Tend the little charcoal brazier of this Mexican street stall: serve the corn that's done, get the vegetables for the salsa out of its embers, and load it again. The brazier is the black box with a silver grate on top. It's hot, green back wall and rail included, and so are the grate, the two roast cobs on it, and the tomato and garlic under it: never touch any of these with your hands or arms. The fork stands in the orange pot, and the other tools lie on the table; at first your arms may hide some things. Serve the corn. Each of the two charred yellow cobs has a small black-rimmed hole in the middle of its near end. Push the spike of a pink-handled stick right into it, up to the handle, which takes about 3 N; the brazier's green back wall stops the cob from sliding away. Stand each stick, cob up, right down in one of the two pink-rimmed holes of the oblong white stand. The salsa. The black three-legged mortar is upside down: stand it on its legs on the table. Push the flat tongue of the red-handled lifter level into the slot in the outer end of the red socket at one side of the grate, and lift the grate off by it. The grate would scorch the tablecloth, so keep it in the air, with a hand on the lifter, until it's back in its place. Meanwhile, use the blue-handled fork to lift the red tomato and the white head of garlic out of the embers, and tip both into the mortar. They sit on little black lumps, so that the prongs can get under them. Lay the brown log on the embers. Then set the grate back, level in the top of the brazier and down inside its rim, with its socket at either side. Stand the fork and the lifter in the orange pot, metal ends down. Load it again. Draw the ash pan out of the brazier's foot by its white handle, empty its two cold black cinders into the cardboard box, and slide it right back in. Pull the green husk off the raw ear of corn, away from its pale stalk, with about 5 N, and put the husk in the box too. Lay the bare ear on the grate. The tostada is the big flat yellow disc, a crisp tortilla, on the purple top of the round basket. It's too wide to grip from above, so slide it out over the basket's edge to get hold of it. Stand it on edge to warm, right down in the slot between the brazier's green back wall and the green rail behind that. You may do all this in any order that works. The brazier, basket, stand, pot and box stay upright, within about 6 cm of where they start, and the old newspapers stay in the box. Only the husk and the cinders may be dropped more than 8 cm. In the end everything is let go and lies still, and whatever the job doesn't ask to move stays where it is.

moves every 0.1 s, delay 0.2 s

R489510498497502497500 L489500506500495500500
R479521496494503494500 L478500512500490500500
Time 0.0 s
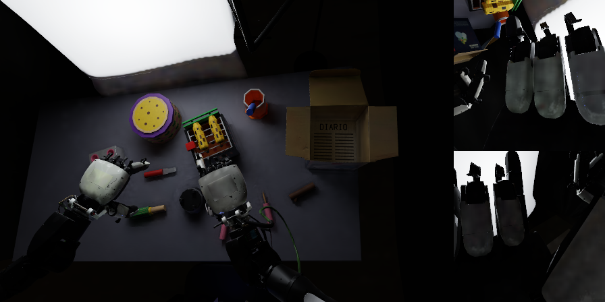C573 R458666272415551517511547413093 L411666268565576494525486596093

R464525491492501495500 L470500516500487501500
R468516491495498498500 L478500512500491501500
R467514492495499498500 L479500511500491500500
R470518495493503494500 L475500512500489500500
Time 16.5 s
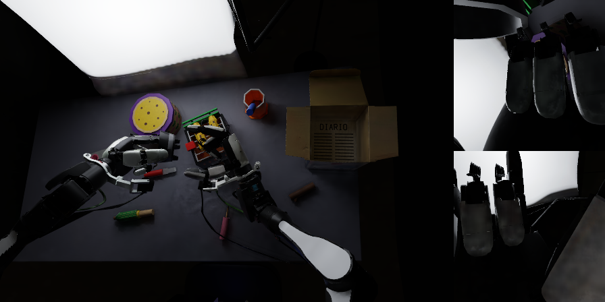C573 R449661290437422503495500400088 L431662291579491560467577554081

R523483495502504500500 L515506506502504506490
R524483497502504499500 L514507507503504506490
R527481496501504500500 L518509507503506509490
R533478495502504500500 L520511509504506511490
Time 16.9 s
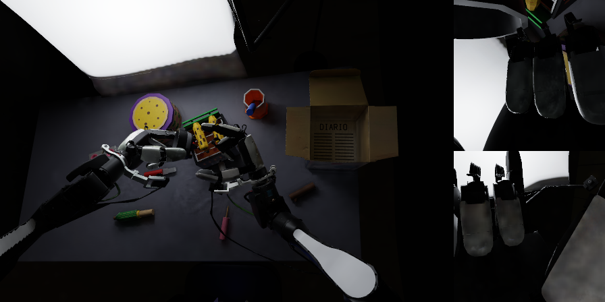C573 R459654288438422504490503401088 L439664293585497552465572560081

R524484498502503499500 L517507505502504506490
R525486499501504499500 L517507503503504507490
R530485498500504500500 L518510504503505509490
R535483497501504499500 L520512506504506511490
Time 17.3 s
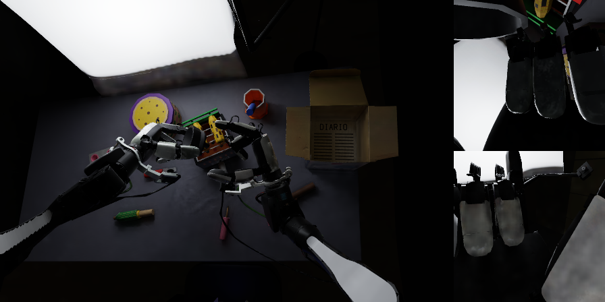C573 R469647287438422506485504401088 L447667295589504545463565567081

R526488499502504499500 L517508502502504507490
R527490501501505499500 L517508501502504507490
R531492500499505499500 L519510502503505509490
R538490500499505499500 L520511505504505511490
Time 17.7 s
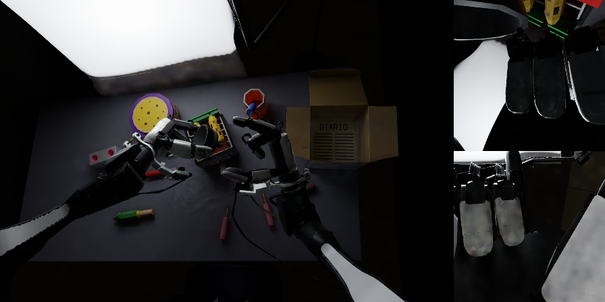C573 R480642287439421508480505402088 L454670297591513539461558572081

R527492501500504498500 L516508501502504507490
R527494501500505498500 L518508501503504507490
R532495501499506499500 L520511503504504510490
R539495502499507498500 L522513506505504511490
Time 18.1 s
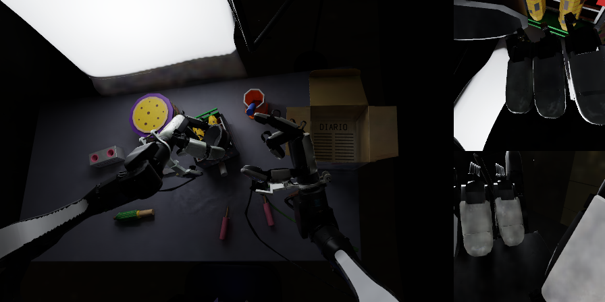C573 R490639288440421513475503403088 L461672298592521534460550577081

R527495500500504498500 L519509501503503507490
R527495500501505498500 L518509500503504507490
R532495500500506498500 L519512501504504510490
R538496500500507498500 L521515503505504511490
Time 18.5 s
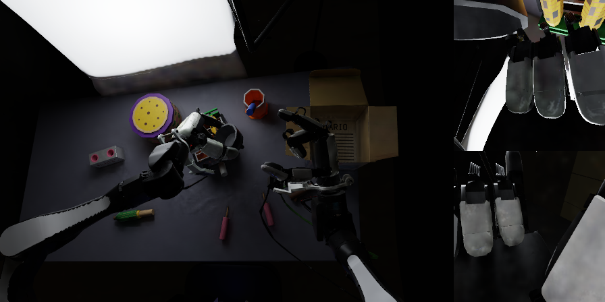C573 R502638288441421518468502405088 L468676299591530530460541582081

R526496500501504498500 L517511500503503507490
R525496500500504498500 L517511497502503508490
R531495499499505499500 L516513497503503510490
R539495500499507498500 L517515498505502512490
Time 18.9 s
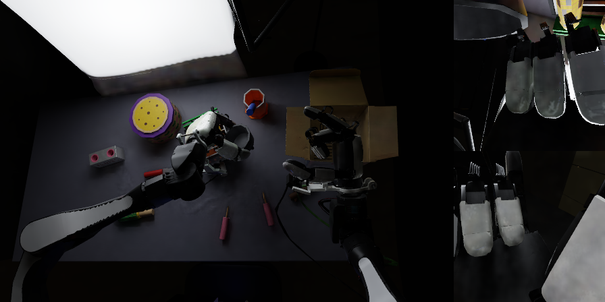C573 R513636289442422523462502408088 L474679299588538527460533586081

R525495499500505497500 L513512497503502508490
R524496499500505497500 L514513494503502508490
R529495499499505499500 L515516494504503510490
R537494500499508498500 L516517496505503512490
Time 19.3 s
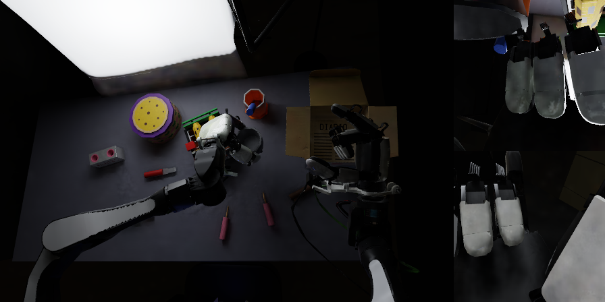C573 R525634289445422528455500411088 L481684298584548525461523589081

R524496500499505497500 L512512496503502508490
R508498499 L518516499504503507490
L522523503507504509490
L521525506507503510490
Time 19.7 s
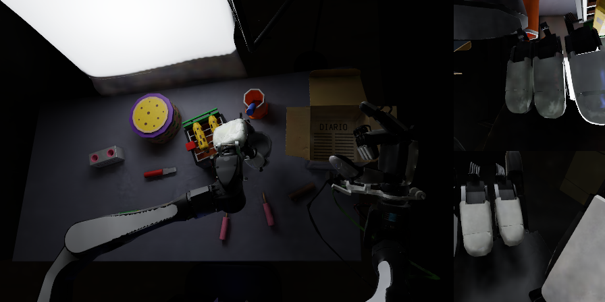C573 R536633289447422533447500415088 L487689297579557524462514592081

L517527501504503507490
L513524501503503504490
L507519504503502503490
L500513505502500503490
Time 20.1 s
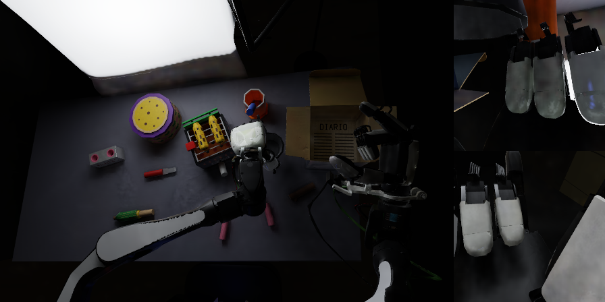C573 R536633289446423533448500415088 L495698298574563523467503594081

L498511503
L498510502
L498510501
L499510499
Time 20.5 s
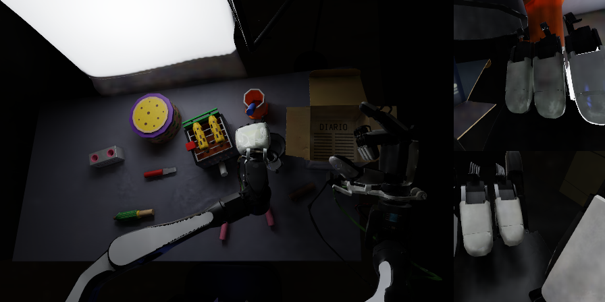C573 R536633289446423533448500415088 L495703300573564524468500595081

L499509500
L498509501
L498509501
L498506501
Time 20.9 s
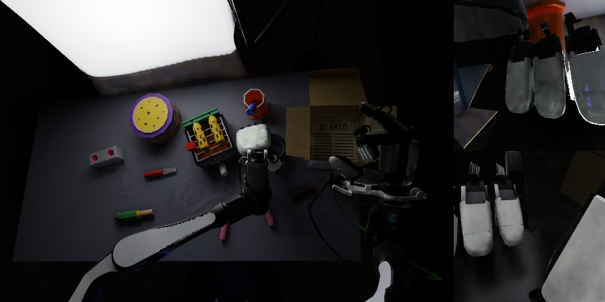C573 R536633289446423533448500415088 L495706299573564524468501595081

L498504500
L497504499
L497504499
L497504499
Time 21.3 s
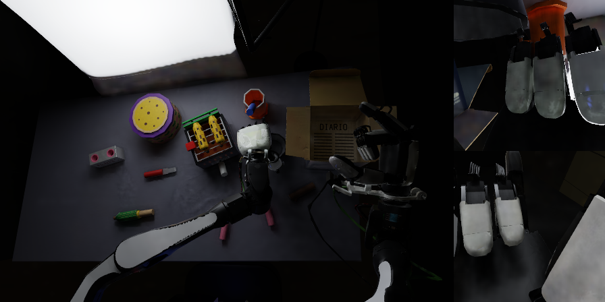C573 R536633289446423533448500415088 L496706300573564525468500595081

L497504499
L497504499
L498503499
L498503499
L498503499
L498502499
L499502499
L499502499
L499502499
L499502499
L499502499
L499502499
L499502499
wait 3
L500501499500500500515
L500501500500500500515
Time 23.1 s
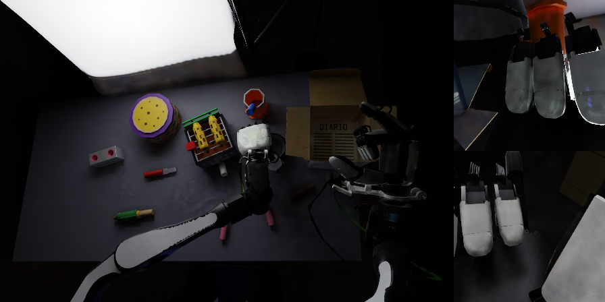C573 R536633289446423533448500415088 L496706300573564525468499595081

L500501500500500500513
L502498501500500499508
L505490504501500498506
L504491504501500498505
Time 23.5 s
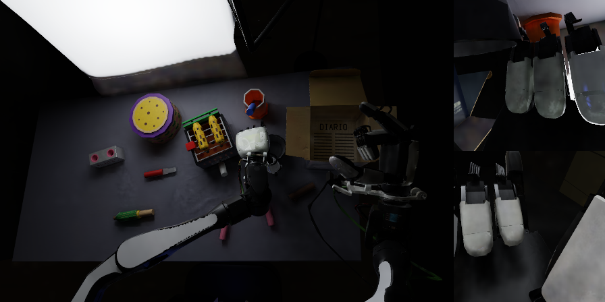C573 R536633289446423533448500415088 L494710299571566525467500594086

L503492503
L502495502
L501490501
L500485501
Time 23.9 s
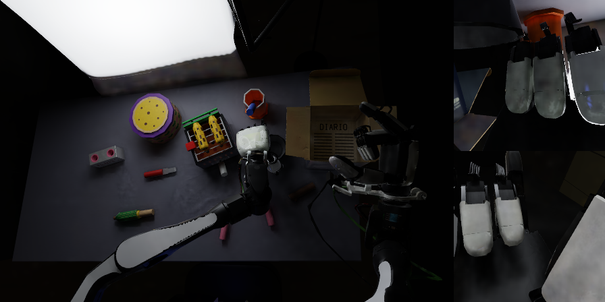C573 R536633289446423533448500415088 L495709299572565525467501594088

L501482501
L499485501
L498489501
L499492500
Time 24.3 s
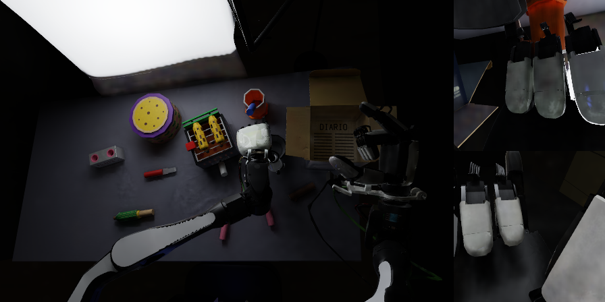C573 R536633289446423533448500415088 L496704299573564524468500595088

L499492500
L499491500501500500500
L499491501
L499494500
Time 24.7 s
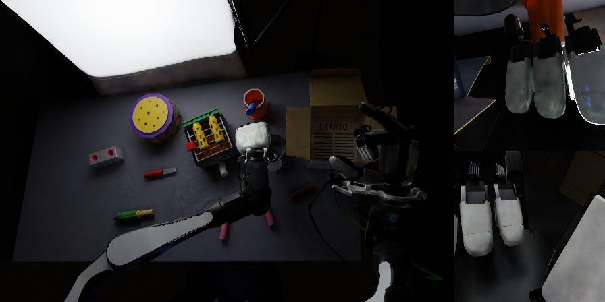C573 R536633289446423533448500415088 L496700299573564524468500595088

L499497501
hold
hold
hold
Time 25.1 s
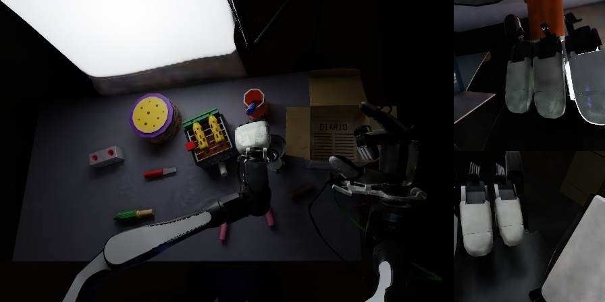C573 R536633289446423533448500415088 L496698299573564525468500595088

L499491507505501500460
L498483515510503499460
R492505501501500492500 L497477521515505498460
R483510501501501484500 L496476523517506498468
R481511501501502482500 L498478519517508498480
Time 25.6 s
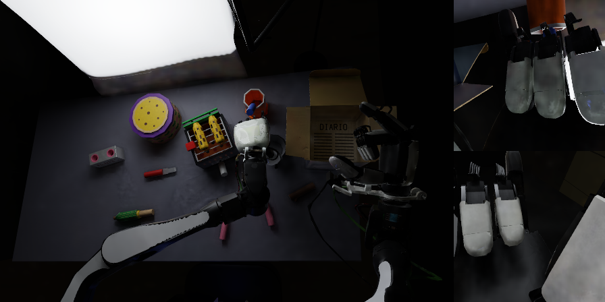C573 R536633289446423533448500415088 L496696302573562527470494595064

R481510501502502483500 L500481515516510497491
R482508501502501482500 L501485509515512497500
R483508501502501482500 L501486507514512498500
R485509502503502482500 L501489503513513498500
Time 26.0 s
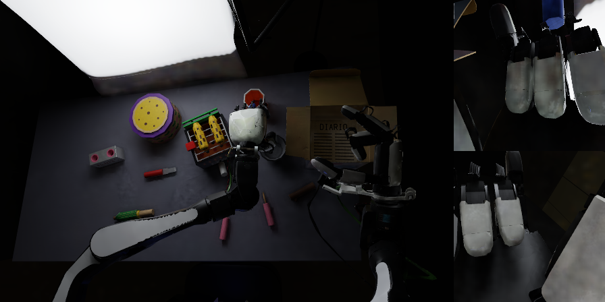C573 R528639289426442534448517416088 L496684311580550534480469593033

R485509501503502483500 L502491499513515498500
R484511500503501483500 L501495494511516500500
R484512499502501482500 L500499491510516501500
R484512499502501482500 L499499487509517501500
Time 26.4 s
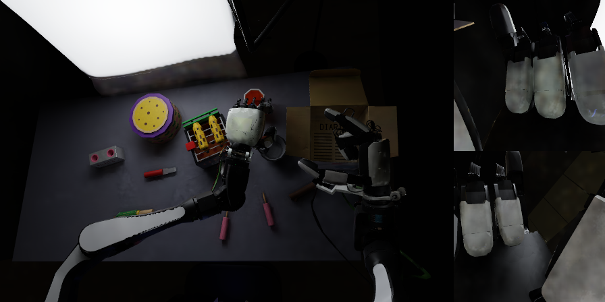C573 R521644290414463534453533418088 L497678312587541527495452588033

R484512498502501483500 L498501484509518502500
R485513497503500483500 L496502482508518502500
R485514496503500483500 L494502481508517503500
R486514497503501483500 L492501479508517505500
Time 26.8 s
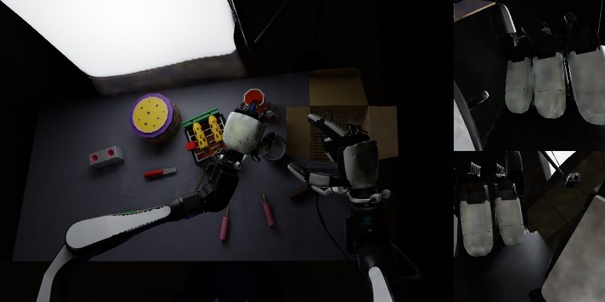C573 R515650289407487535464548420088 L498677307592538510516441579033

R486515497503501483500 L492500478508518505500
R488515498503500483500 L490500476508518506500
R489516498504500483500 L488502475508516507500
R489517499504501483500 L486504473507516507500
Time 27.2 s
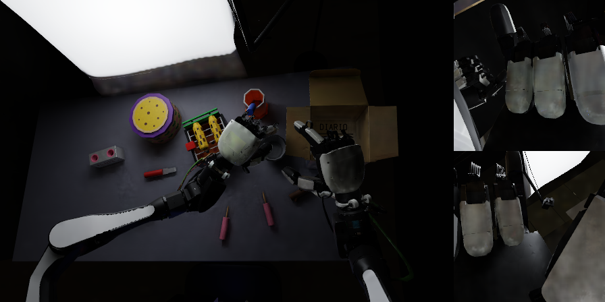C573 R511656288407511536478560423088 L497676298590543492537435566033

R488519497504500483500 L486505472506517508500
R487520496503499483500 L483509471506516510500
R488521495503500483500 L481511471506515511500
R487521494503500484500 L480515470505515511500
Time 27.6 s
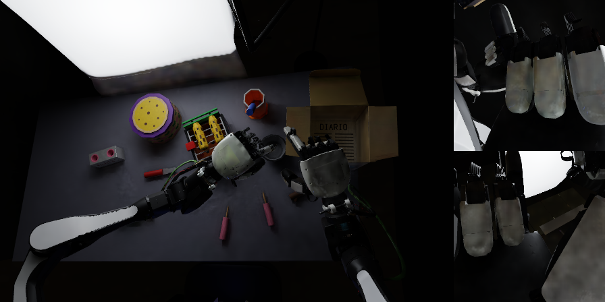C573 R508663287414534538495569428088 L493677287582552476557434549033

R486522492503499485500 L479517471504514512500
R489516493502499491500 L484512481503509509500
R490516493502499492500 L484512482503508509500
R492518492503499487500 L481514477503509510500
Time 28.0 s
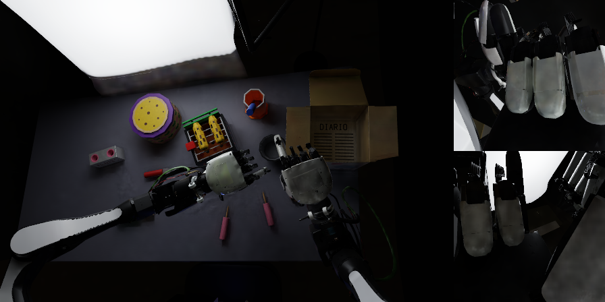C573 R504671285424551541512573433088 L486682276567565464574441533033

R491517492502499490500 L484513480503508509500
R491519492502499491500 L482514480502508509500
R493521493503499487500 L479515478503509511500
R493519494502499490500 L481513481503508510500
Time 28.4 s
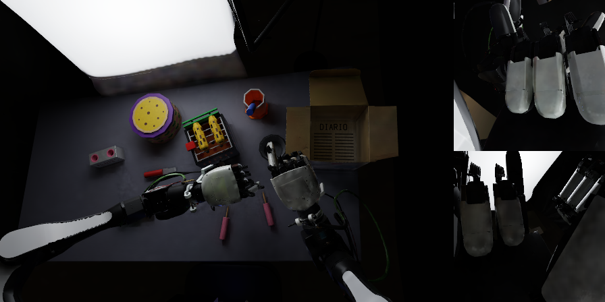C573 R502676283433560544525574437088 L481687268555573459583449522033

R494520496503499490500 L480513481503507510500
R495522497505499487500 L478514478504509511500
R495520497503499490500 L481512480504508509500
R496522499503499491500 L480512481505507510500
